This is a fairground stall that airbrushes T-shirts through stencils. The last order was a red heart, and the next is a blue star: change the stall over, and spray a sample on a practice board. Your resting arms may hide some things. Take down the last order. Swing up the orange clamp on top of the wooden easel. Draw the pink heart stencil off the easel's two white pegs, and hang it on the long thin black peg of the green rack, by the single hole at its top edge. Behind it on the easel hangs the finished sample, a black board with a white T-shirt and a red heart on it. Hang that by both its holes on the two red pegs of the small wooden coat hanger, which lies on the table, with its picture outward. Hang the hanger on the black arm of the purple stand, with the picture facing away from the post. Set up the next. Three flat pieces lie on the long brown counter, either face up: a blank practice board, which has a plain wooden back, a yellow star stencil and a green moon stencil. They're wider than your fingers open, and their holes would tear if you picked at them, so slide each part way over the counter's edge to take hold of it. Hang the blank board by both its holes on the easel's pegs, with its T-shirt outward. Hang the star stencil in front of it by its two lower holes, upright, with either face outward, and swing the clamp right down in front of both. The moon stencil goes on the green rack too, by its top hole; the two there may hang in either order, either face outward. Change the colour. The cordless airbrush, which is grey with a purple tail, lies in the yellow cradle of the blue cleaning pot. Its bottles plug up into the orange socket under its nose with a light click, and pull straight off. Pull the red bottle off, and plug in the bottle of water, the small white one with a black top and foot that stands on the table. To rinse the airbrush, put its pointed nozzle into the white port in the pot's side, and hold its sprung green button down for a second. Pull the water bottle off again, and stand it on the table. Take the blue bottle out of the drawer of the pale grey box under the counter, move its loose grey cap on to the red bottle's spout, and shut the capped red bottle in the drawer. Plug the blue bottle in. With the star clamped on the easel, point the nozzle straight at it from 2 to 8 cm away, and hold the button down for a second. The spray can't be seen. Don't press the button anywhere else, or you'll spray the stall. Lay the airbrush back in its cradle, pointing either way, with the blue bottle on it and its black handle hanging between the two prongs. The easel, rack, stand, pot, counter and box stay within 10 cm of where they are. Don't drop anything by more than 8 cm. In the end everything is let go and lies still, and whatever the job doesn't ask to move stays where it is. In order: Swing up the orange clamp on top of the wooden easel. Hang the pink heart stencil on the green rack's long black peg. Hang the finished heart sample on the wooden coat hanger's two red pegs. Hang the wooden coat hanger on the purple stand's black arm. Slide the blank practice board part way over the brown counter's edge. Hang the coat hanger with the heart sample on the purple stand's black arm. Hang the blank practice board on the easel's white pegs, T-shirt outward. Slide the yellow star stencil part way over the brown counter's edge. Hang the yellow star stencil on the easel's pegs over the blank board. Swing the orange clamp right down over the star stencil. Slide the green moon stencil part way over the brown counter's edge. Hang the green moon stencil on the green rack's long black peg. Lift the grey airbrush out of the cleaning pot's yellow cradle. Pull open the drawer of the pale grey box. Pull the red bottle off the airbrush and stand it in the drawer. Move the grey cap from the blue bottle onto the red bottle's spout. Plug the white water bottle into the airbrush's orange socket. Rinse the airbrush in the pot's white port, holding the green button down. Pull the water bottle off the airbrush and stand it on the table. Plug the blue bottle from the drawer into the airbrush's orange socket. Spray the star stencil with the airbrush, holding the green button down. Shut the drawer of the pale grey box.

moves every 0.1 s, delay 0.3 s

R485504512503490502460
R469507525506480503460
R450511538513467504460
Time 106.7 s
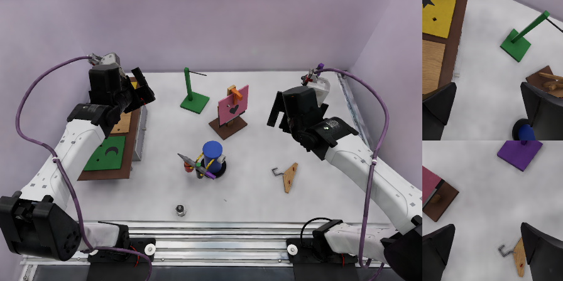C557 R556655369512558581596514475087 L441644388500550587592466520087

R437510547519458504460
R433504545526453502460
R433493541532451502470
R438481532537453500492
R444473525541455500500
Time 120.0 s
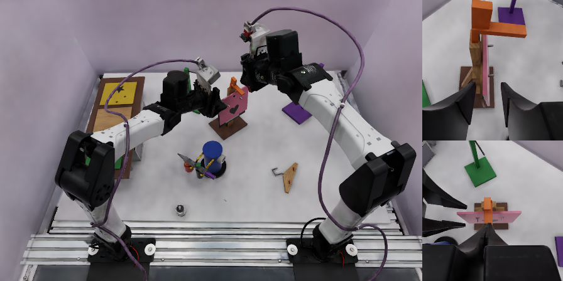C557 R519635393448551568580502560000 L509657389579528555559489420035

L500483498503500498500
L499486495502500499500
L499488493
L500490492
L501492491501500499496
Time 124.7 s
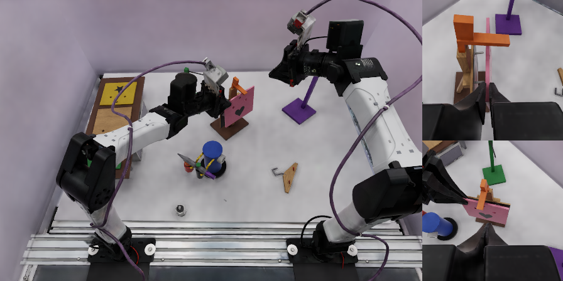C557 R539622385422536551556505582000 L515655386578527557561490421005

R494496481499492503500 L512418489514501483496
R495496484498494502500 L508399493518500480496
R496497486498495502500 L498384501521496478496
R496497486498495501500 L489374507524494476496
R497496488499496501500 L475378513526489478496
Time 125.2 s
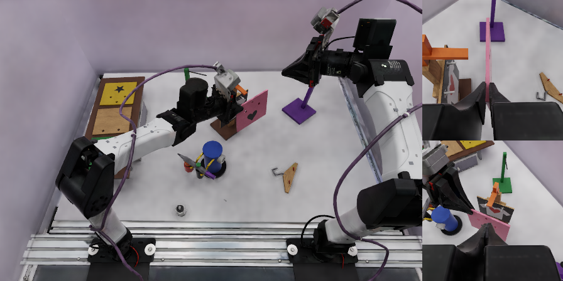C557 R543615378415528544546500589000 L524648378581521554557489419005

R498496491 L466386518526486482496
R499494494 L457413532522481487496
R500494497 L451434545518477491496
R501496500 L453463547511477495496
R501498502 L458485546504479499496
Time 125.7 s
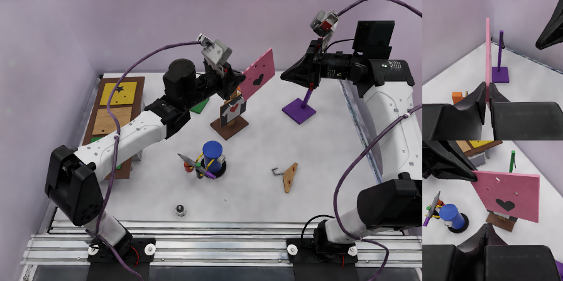C557 R542616375412528539542503591000 L521616382578493562562495422005

R501500503 L469521545497482503496
R501501503 L476549544490485507496
R501501503 L481569541485487508496
R501501503 L483580537481488508496
R501501503 L483585532480489508496
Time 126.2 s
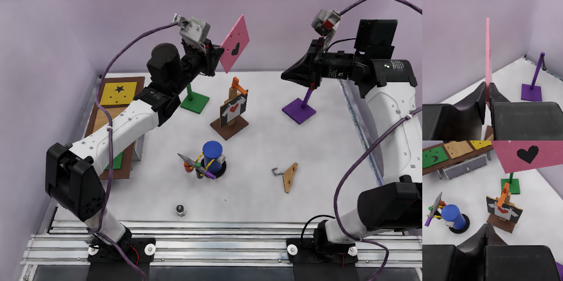C557 R542614374412527539541502591000 L507610398561487578579497439005

R501501502 L482588527480490509496
R501501502 L480587522480491509496
R500501502 L479584518481491508496
R500501502 L482562511486495506496
R500501502 L486540505490498504496
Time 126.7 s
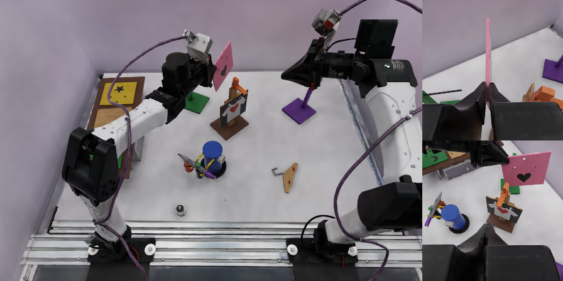C557 R542614374412527539541502591000 L502639411550511586586495450005

R500501502 L484518505495499502496
R500501502 L480504508499498500496
R500501502 L484502508
R500501502 L489502505
L497501501
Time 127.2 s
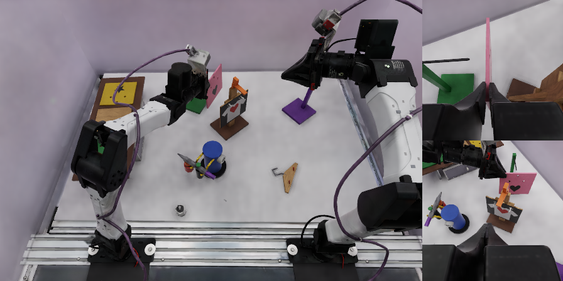C557 R542614374412527539541502591000 L496658415543528586590494456005

hold
hold
hold
hold
hold
L499498502
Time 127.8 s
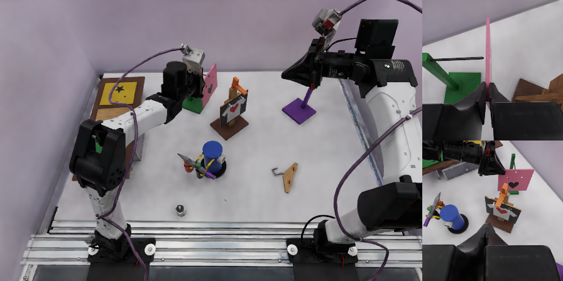C557 R542614375412527540542501591000 L492659416541529586591494458005

L499497502
L498497502
L499498502
L500498501
hold
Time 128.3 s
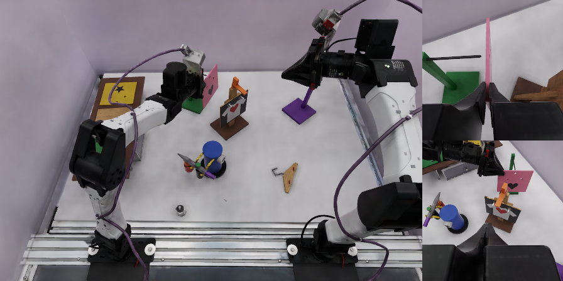C557 R542614375412527540542501591000 L492659416543529586590494457005

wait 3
L499499500
L497497500501500499496
L496497501
L494498501
L495497501
L495497501
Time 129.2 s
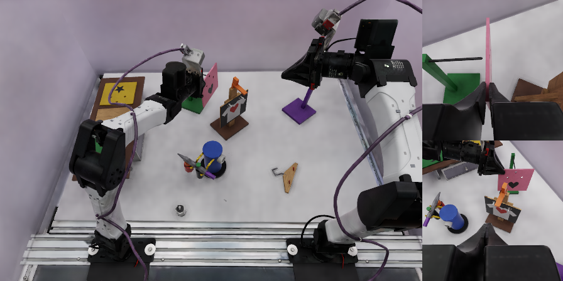C557 R542615375412527540542501591000 L492658416543528586590494457005

L495498502500501500496
L494499503
L492500504
L490500504
L490500504
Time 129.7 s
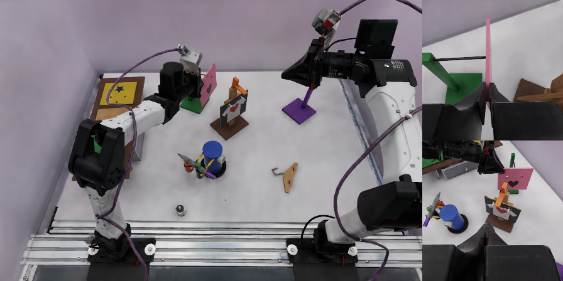C557 R542615375412527540542502591000 L490659417543527586590493457005

L493500503
hold
hold
hold
R500520506499502494540 L498497502
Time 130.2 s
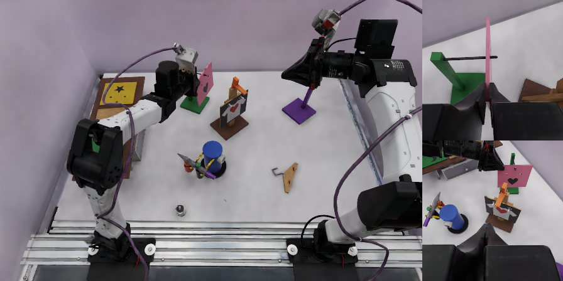C557 R542615375412527540542502591000 L487659418542527586590493458005

R499539512498503487540 L495493505501501500496
R499563511497502479540 L491495507
R498582505495500472514 L488496508
R501593494494496467510 L487498508
R505593486496492463505 L488499507
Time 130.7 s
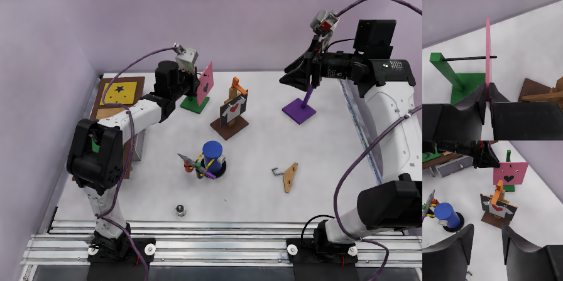C557 R543618377415531542544499590039 L487659418544527586590493457005

R510589477496487461500 L490501507500501500496
R513588471496483459500 L490502507
R518584463495478458500 L489502508
R522582457494474457500 L490502508
R525574452492469458500 L491502507
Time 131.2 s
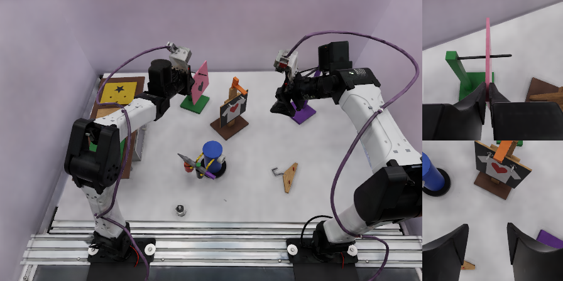C557 R543648375430562535536490593051 L482659420543527586590493457005

R528567450491467459500 L492503507
R529559450490465462500 L495502505
R530553449489464465500 L497502504
R521544458491469474500 L499502503
R512537467492474483500 L499502503
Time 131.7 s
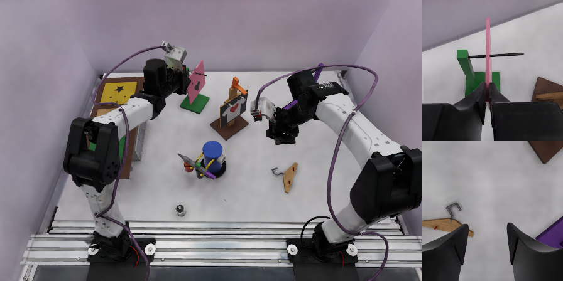C557 R549675362459591512501488599051 L478660422544527586590493456005

R505530479495483490500 L499502503
R501526486497491495500 L499501503
R502523486497495497500 L499496504500499500530
R503522483496496497500 L500490505501499500530
R503515485496497497500 L497487497501499500527
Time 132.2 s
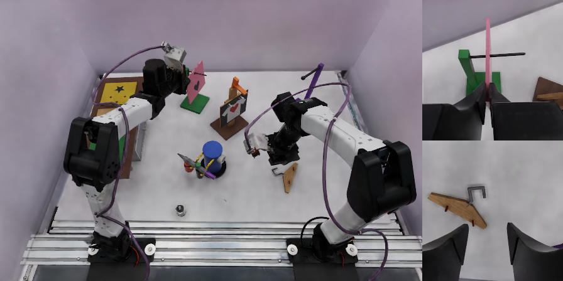C557 R554689351482598496471499596051 L478660422544527586590493456005

R502510487496497497500 L495487489
R501505490497497498500 L493490484
R501504490497497498500 L492490481
R502504490496497498500 L490486478
R502504489496497498500 L489485477
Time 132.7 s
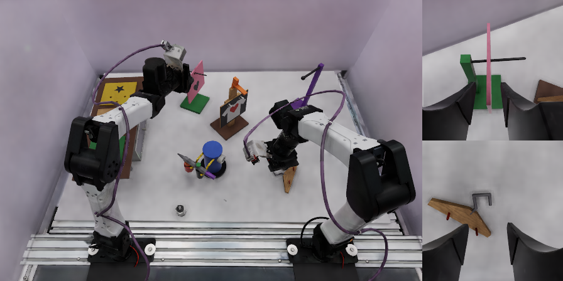C557 R554694349483598495470500595051 L478659423544526586590493456034

R502504489496497498500 L489491478499500500500
R502504491497498498500 L490498480498500501500
R502502493497499499500 L494501485
R502501495 L497502488
R502500497 L499498490
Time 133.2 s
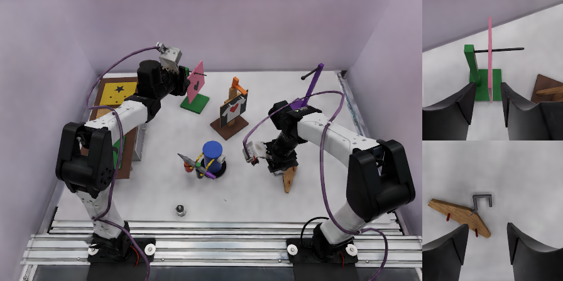C557 R554695349484599494468500595051 L475657418543525586590494457034

R501500498 L499496490
L499496490
L499496491
L500496494
L500498497
